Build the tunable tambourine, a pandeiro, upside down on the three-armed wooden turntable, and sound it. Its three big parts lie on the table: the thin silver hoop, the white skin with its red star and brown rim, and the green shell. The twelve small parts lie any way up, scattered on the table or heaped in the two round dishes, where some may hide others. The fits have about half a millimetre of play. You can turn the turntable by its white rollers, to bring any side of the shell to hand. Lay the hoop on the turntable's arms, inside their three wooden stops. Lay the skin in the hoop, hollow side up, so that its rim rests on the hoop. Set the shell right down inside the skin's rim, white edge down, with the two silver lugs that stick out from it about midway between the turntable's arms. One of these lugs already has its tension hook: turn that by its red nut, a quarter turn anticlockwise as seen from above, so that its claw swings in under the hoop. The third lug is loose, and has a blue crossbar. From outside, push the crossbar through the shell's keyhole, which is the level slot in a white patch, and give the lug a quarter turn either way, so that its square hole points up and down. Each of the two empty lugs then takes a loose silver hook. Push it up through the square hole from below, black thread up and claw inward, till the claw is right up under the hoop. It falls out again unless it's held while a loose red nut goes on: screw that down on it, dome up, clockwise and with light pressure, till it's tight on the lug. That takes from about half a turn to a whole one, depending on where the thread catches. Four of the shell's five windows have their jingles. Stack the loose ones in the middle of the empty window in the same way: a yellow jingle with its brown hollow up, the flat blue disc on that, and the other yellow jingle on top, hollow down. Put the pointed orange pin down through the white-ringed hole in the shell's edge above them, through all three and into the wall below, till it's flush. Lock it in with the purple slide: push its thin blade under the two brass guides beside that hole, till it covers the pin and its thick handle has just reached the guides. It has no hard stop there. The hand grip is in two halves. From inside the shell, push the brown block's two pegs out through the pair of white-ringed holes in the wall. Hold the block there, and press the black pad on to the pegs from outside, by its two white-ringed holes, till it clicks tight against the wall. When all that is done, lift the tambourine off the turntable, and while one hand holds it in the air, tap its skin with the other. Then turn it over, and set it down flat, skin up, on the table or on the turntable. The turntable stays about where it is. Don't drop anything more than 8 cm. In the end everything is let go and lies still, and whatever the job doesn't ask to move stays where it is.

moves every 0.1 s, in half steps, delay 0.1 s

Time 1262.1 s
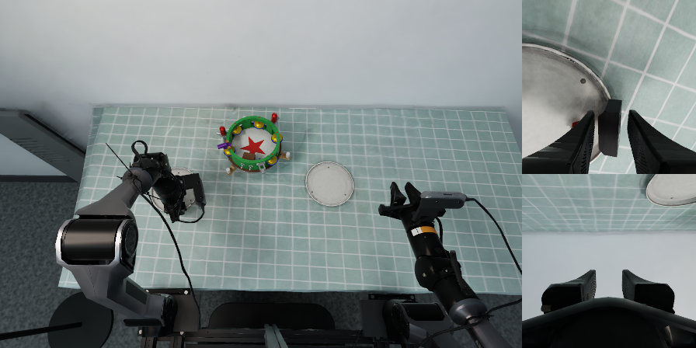C568 R584673315501539592400499501029 L436710309504599486528486405030

L502506499
L503500501
hold
hold
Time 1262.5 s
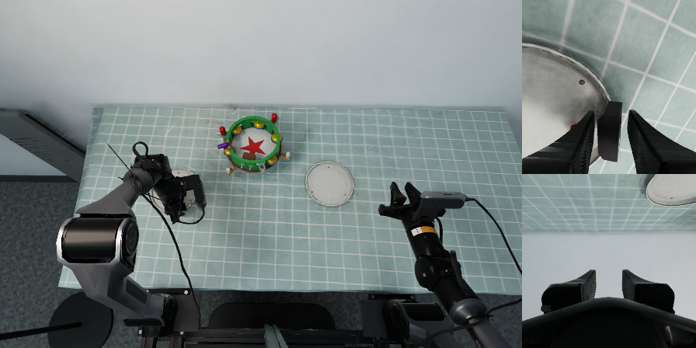C568 R584673315501539592400499501029 L436711309503599486528486405030

L501500502499500498470
L501500502499500498470
L501500502499500498483
L501498502502500499484
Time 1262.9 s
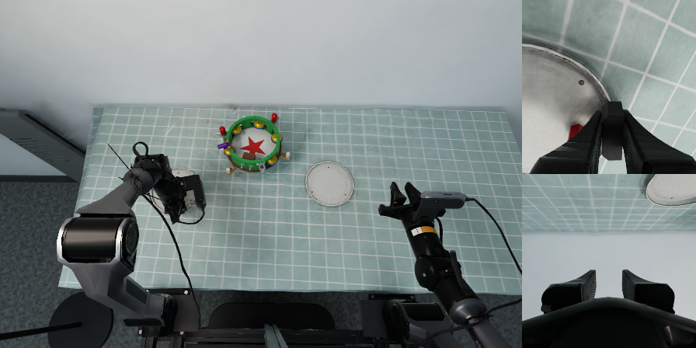C568 R584673315501539592400499501029 L436711309503599486527485405017

L501498502500500500484
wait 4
L503474498
L504452495500498500490
L503450496500482500490
L500458500501468502490
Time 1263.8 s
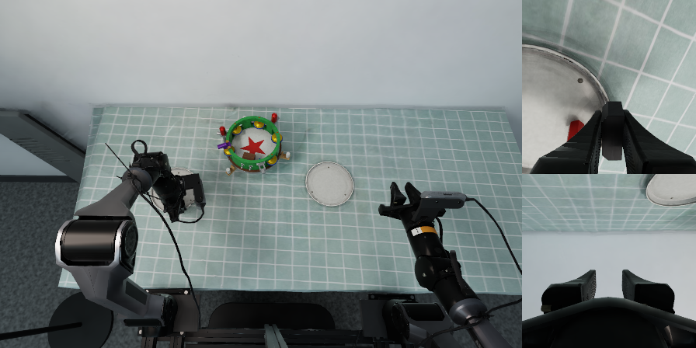C568 R584673315501539592400499501029 L436708309504599485527485405017

L495470503501454502490
L491474505501450502490
L487476510502448503490
L484476513502448503490
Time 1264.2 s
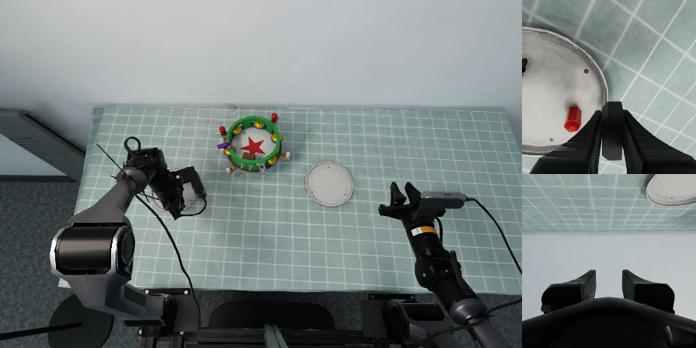C568 R584673315501539592400499501029 L436704309506599485547484413017

L482478517502448503490
L478478519504448503490
L475480521502448503490
L473482522501448502490
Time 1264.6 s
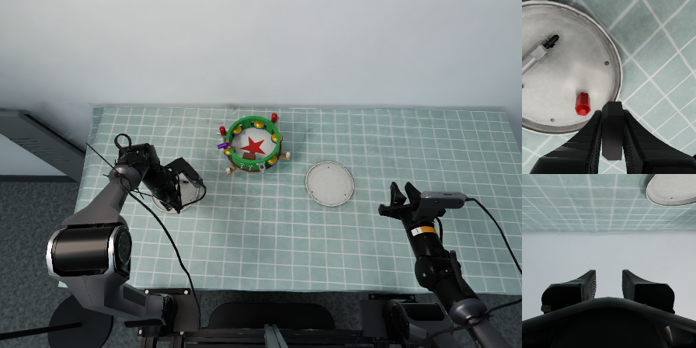C568 R584673315501539592400499501029 L433701311508599488569486429017

L471484523501448502490
L469490522501448502490
L468494525499448503490
L464494527499448503490
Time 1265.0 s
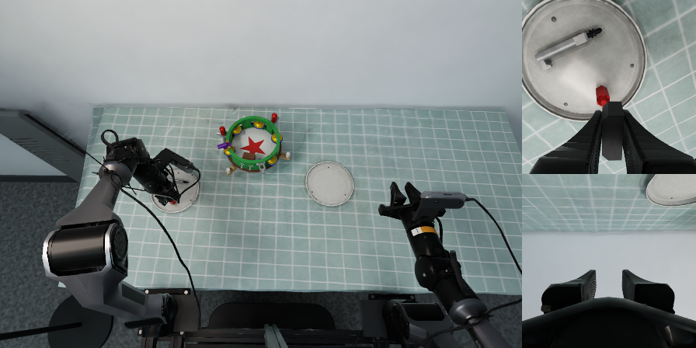C568 R584673315501539592400499501029 L429699315509599491585487450017

L464494529499448503490
L461496529499448503490
L461498529499448503490
L462498530499448503490
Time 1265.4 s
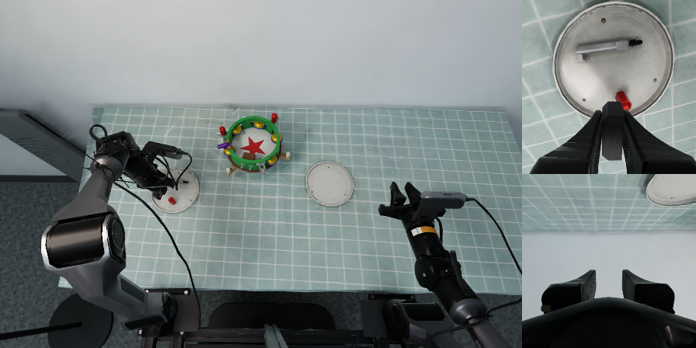C568 R584673315501539592400499501029 L423699320510599493596488474017

L460498531499448503490
L458498532501450502490
L458500532501450502490
L458500532501448502490
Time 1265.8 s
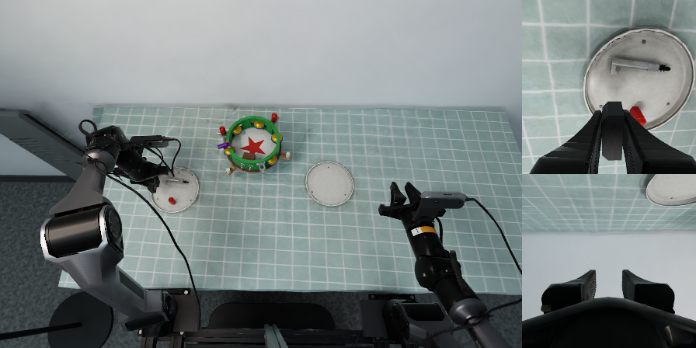C568 R584673315501539592400499501029 L417699325510599495599490501017

L458502532499448503490
L458502532499448503490
L459504529499448503490
L459504529499448503490
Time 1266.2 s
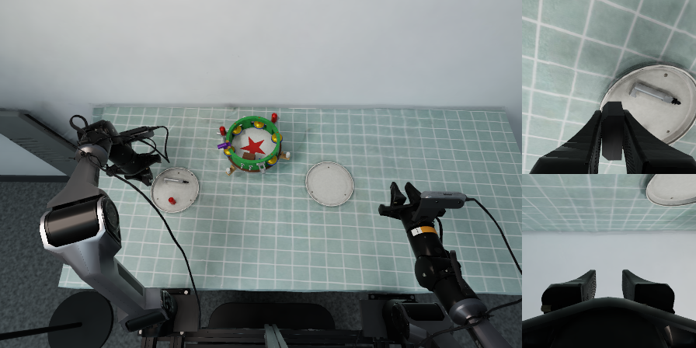C568 R584673315501539592400499501029 L411700330510599498596491527017

L459506529499448503490
L459506529499448503490
L460508527500448504490
L459508525500448504490
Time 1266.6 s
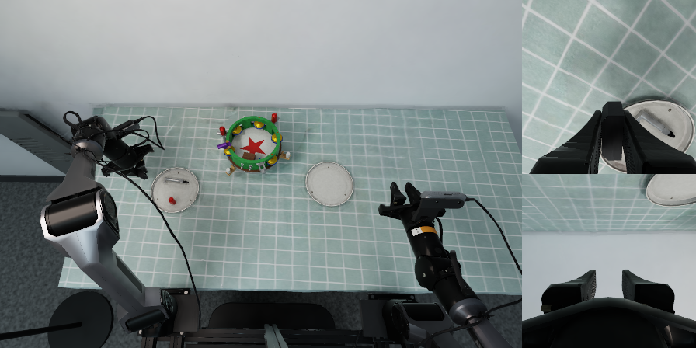C568 R584673315501539592400499501029 L406702335510600500585492552017

L461508524500450504490
L461508524501450506490
L462508523501450506490
L464510522501448506490
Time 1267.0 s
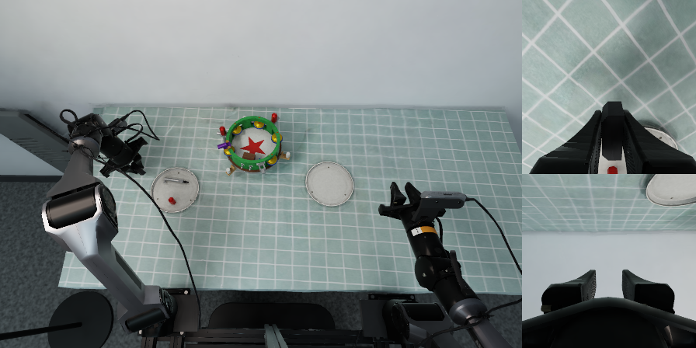C568 R584673315501539592400499501029 L402704339510600500568493573017

L465512519501448506490
L465512519502448508490
L469512517502450508490
L470512516502450508490
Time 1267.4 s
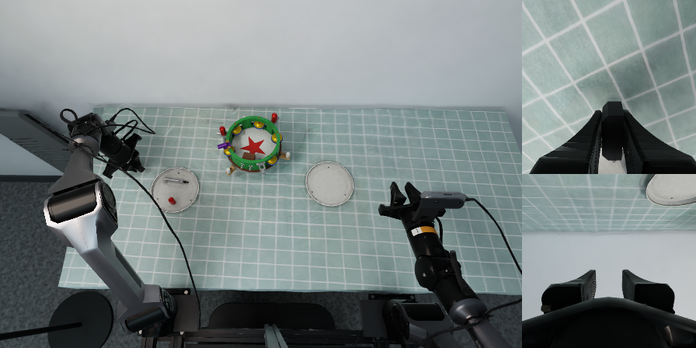C568 R584673315501539592400499501029 L399707341508600501545495589017

L476514514504450507490
L479514512504452507490
L482508508504466507490
L488512502501482506490
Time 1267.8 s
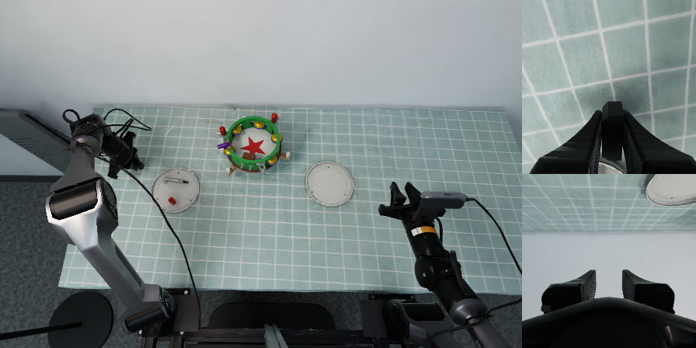C568 R584673315501539592400499501029 L397709344506600503521496598017

L488516500500492504490
L489520497500496504490
L489520497
L490512499
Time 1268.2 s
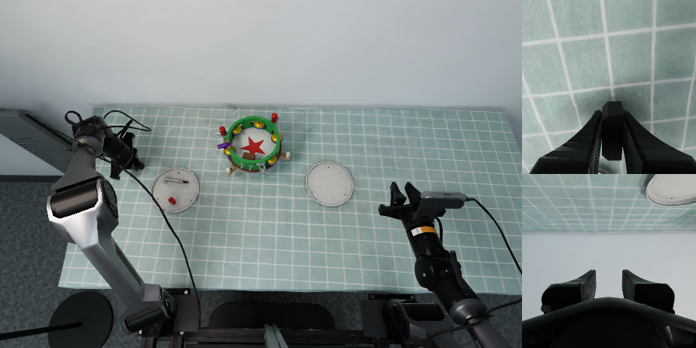C568 R584673315501539592400499501029 L396711344505600504516496599017

L490506499
L490502499
L492502498
L492500498
L492500498
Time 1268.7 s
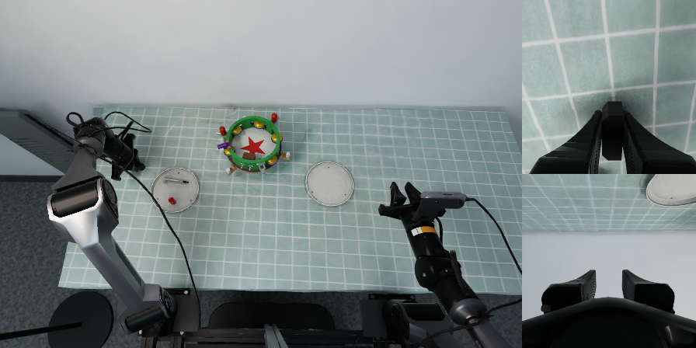C568 R584673315501539592400499501029 L396712344505600504516496599017

L492500498
L495498498
L496496500
L498496501
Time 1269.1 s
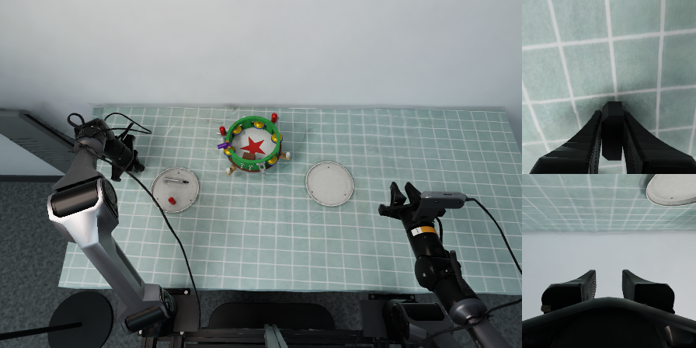C568 R584673315501539592400499501029 L395713343503600503516496599017

L499496503
L499496503
L501498502
L499500503
L499502503
L500506500
L500508500
L500510500
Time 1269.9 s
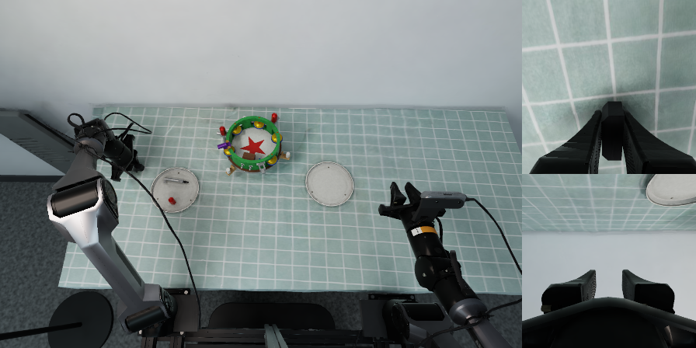C568 R584673315501539592400499501029 L395713344503600504516496599017

L502508499
L501508497
L501508497
L501508497
L503508496
L503506496
L501506497
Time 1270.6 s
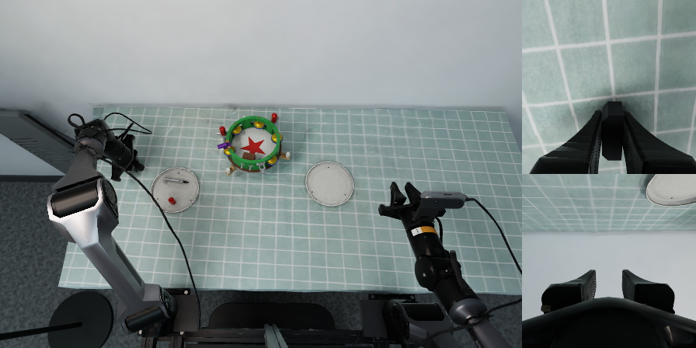C568 R584673315501539592400499501029 L395713344502600504516495599017

L502504499
L502504499500500500524
L500502500500500500524
L500500500500500500519
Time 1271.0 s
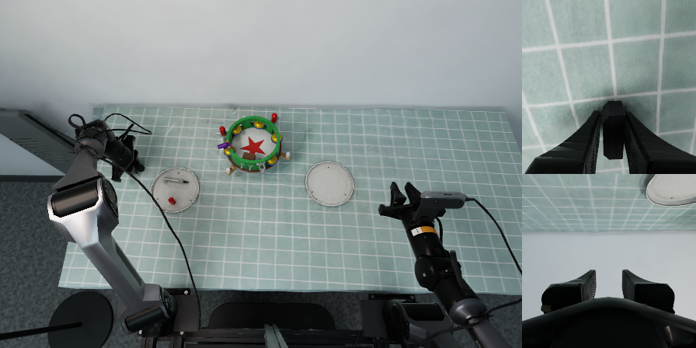C568 R584673315501539592400499501029 L395714343503600504516496599029

hold
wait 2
L500474500
L500448500
L500444500505510509500
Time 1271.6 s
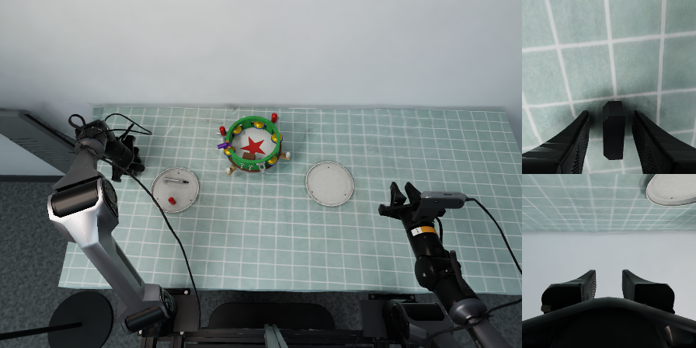C568 R584673315501539592400499501029 L395714343503600504516496599039

L498446501511520519500
L495460503514528529500
L497474504516534532500
L498478505518538533525
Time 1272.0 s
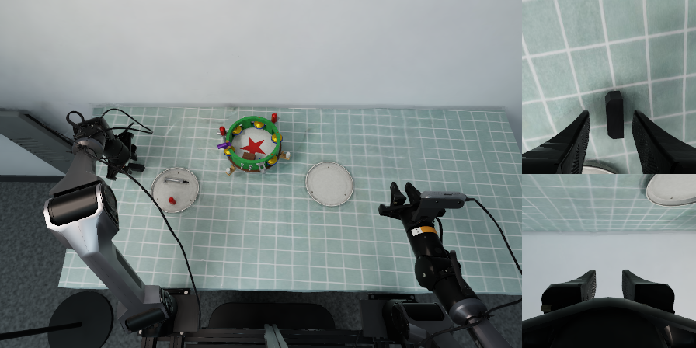C568 R584673315501539592400499501029 L395707343494600508524494597039

L497478506518540533525
L498476508518540533513
L498476508517540531500
L500476509519542531500
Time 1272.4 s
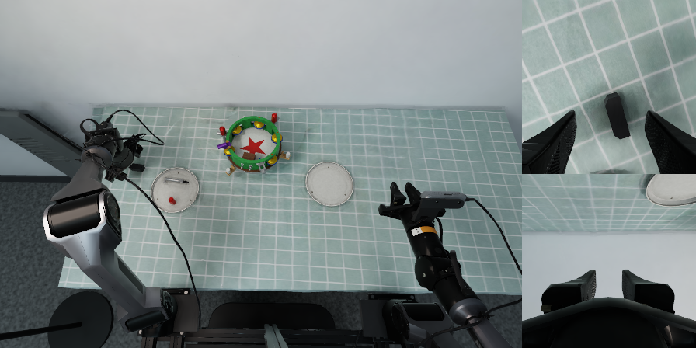C568 R584673315501539592400499501029 L394705342480596518545492589063

L500476509518542529500
L500478509520542528500
L500478509520544528500
L500480509519544526500
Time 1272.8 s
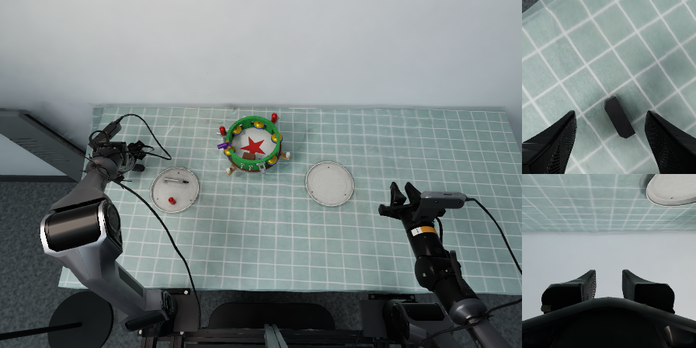C568 R584673315501539592400499501029 L394704342472591531564493577063

L500480509519544526500
L499480507521544525500
L501480506520544523500
L501482506522544522500
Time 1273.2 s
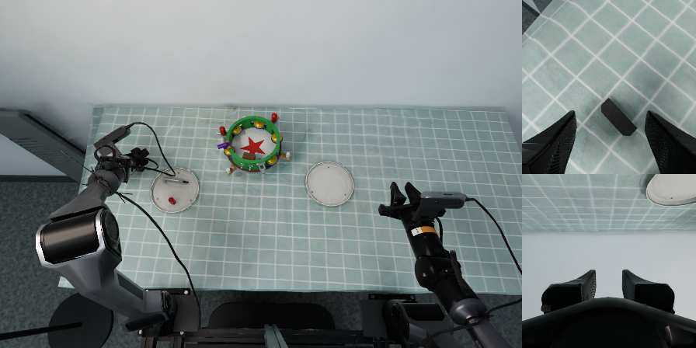C568 R584673315501539592400499501029 L394703342471584546581496559063

L501484506521544521500
L501486506522546520500
L503486505524546519500
L506488506524548514500
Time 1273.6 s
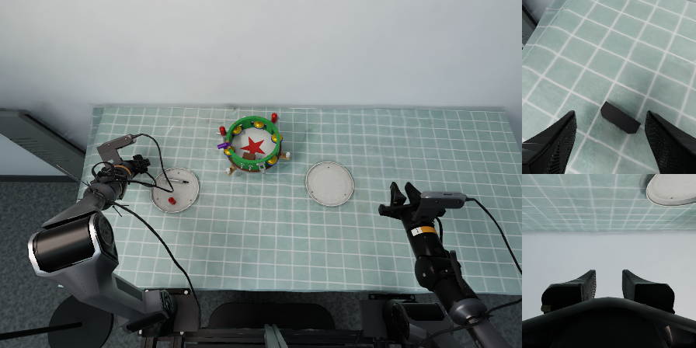C568 R584673315501539592400499501029 L394703342475576560593500538063

L507490505525546511500
L507498505525548509500
L510506501523546505500
L510512501526546502500
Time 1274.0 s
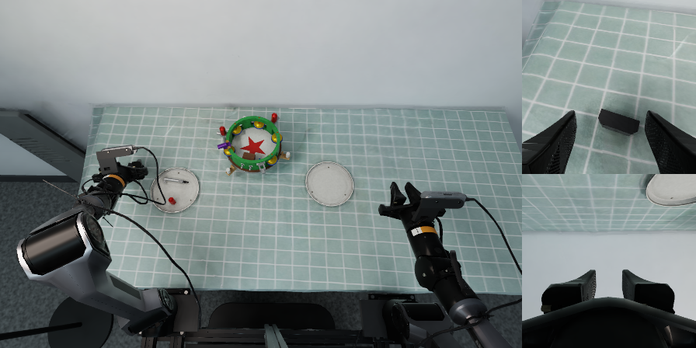C568 R584673315501539592400499501029 L394703343488566574599502514063

L510512501525544500500
L510508501520532498500
L508504502515522498500
L504504507513516499500
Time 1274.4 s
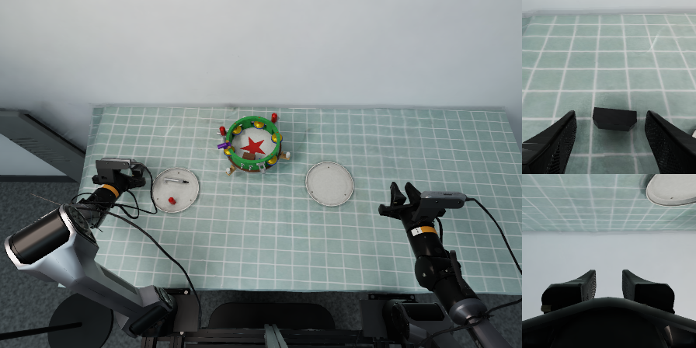C568 R584673315501539592400499501029 L395706342505558581600501494063

L502506508513514499500
L498502508512510500500
L497498506507506501500
L497492506505504502500
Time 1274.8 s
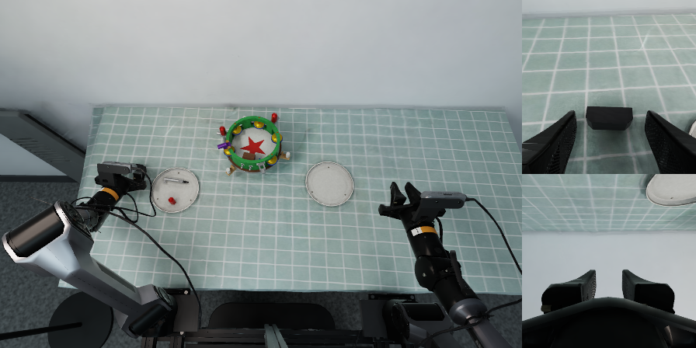C568 R584673315501539592400499501029 L396708342511554583599499487063

L497492506
L497492506
L497492506
L498494505
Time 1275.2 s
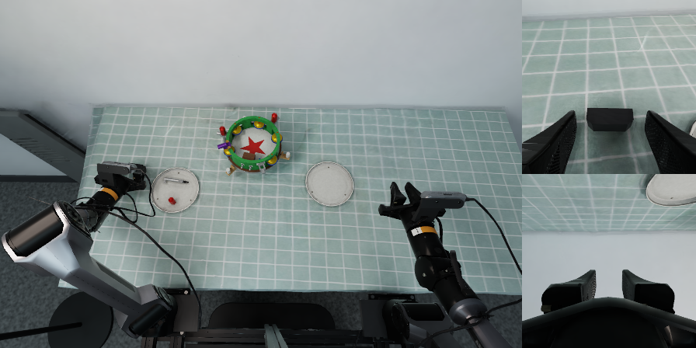C568 R584673315501539592400499501029 L396707343512553584599500486063

L499496503
hold
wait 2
L501506502
L503510505
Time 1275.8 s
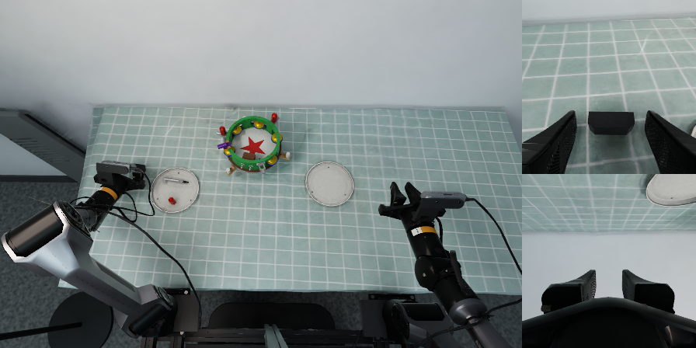C568 R584673315501539592400499501029 L396707343512552584599500486063

L504514507
L500514509
L501512511
L501512511
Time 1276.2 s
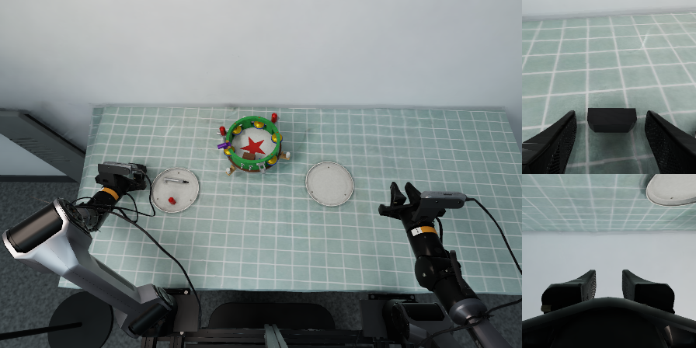C568 R584673315501539592400499501029 L396709343512553584599501485063

L504512511
L504512511
L503508510
L501502506
